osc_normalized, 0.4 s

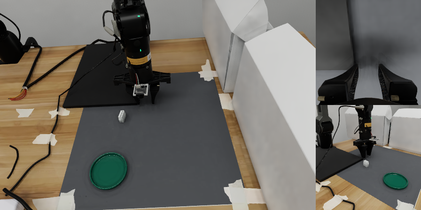R 270 53 22, 7 0 -100, 2 100 0, 34. Camera 640 124 446, -63 -7 -77, -1 100 -8

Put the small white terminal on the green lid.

[0.180, -0.231, 0.176, 0.010, -0.081, -0.193, 0.11]
